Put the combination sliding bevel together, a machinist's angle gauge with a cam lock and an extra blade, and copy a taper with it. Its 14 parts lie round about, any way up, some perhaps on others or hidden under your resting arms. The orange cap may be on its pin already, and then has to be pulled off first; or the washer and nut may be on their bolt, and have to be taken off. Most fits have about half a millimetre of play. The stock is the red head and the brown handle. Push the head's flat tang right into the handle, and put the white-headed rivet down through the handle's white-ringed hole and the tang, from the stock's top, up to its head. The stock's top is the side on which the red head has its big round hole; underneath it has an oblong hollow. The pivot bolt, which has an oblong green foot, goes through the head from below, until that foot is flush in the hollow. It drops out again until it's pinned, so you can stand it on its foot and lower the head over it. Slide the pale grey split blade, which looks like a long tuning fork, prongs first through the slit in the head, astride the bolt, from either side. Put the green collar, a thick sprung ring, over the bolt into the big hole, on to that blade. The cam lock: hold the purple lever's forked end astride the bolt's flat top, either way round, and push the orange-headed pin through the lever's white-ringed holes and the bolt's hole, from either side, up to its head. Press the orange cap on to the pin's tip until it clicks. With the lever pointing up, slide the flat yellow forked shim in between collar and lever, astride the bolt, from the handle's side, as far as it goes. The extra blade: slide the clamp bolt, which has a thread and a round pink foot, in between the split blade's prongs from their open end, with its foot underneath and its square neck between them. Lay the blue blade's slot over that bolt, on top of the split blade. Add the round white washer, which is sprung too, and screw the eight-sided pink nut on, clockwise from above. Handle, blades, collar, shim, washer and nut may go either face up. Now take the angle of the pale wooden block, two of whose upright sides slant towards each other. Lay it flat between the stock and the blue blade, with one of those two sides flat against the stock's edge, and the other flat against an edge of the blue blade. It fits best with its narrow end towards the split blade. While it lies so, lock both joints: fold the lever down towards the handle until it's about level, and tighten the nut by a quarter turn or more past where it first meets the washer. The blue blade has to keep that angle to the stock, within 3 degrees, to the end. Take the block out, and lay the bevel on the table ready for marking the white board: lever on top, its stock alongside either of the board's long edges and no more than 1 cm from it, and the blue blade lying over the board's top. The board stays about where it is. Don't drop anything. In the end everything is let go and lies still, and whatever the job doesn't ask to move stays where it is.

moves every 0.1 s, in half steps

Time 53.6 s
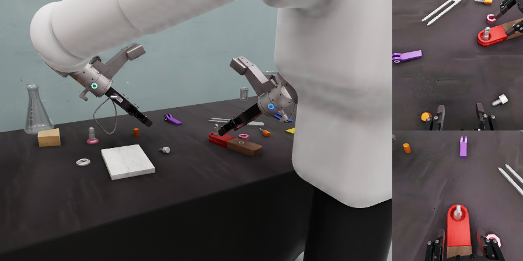C520 R524580477445564554570500571055e636554424 L469576480563571532546500411054e456509383

R501490496
hold
hold
hold
R523498536493486487492 L507502491502516514475
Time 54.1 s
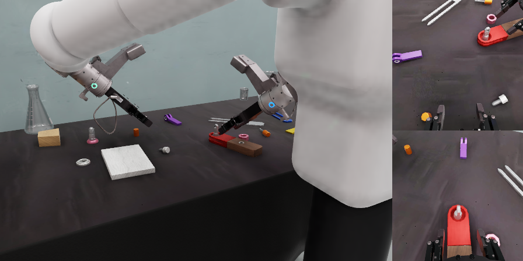C520 R524581476445567550567500574054e637552426 L469576479562572531544501410049e455509383

R544496576484472475492 L512504482503534528475
R561480623490476474495 L519500479504540534484
R563478627492478475500e535394630 L520498478504540534500
R564482622492478475500e536372625 L526498474505540532500e486458499
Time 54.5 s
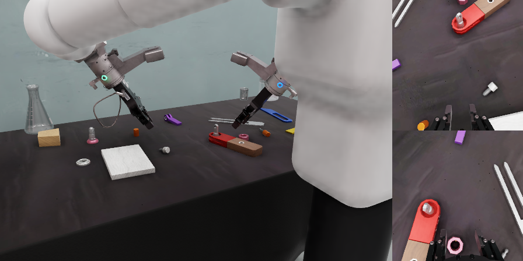C520 R534580493449581529550501586048e642538446 L473577475550585517516511402030e454504383

R570482627494478472500 L524500473504540534500e484452498
R570480627492478471500 L522504466501542537500
R570480624491476473500 L525502469504540534500
R550496604495480478500e467390561 L526500470505540532500
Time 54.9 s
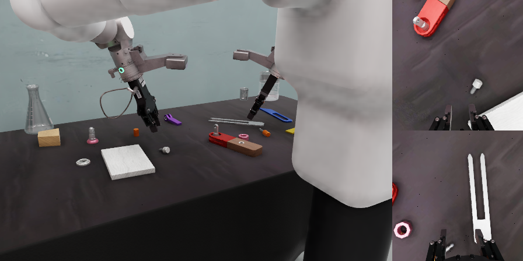C520 R547581513461591512533501594048e642515463 L477578468531595507484513402030e452496383

R533514580495484481500e455424544 L526500470502540532500e496452505
R515510545499492489500 L527500473502540532500e498446512
R502498520 L520502472503542535500
R498496503 L523500475504542534500
